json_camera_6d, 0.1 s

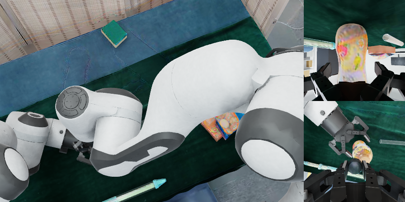R -151 111 1020, 2 33 94, 79 -59 19, 27. L -137 151 1184, 94 26 24, 17 -93 32, 85. Camera 1252, 0 -33 -94
{"right": {"position": [-0.151, 0.111, 1.020], "rotation": [-0.614, -0.740, 0.276, 0.789, -0.586, 0.185], "gripper": 0.027}, "left": {"position": [-0.137, 0.151, 1.184], "rotation": [-0.308, 0.261, 0.915, 0.173, -0.930, 0.324], "gripper": 0.085}}

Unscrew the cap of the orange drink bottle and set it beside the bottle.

{"right": {"position": [-0.166, 0.117, 1.020], "rotation": [-0.740, -0.621, 0.257, 0.670, -0.710, 0.217], "gripper": 0.000}, "left": {"position": [-0.175, 0.141, 1.174], "rotation": [-0.303, 0.262, 0.916, 0.175, -0.930, 0.323], "gripper": 0.085}}
